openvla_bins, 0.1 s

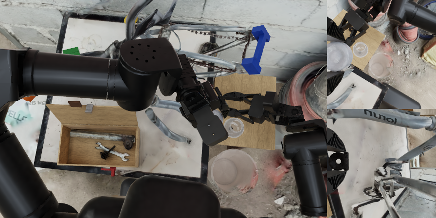R 218 -23 958, -83 -20 52, 35 -91 22, 32. L 132 25 723, 41 36 84, -85 48 21, 51. Camera 1051, 0 -22 -98

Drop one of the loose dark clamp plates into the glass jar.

130 136 127 135 119 143 0 128 128 128 128 128 128 27
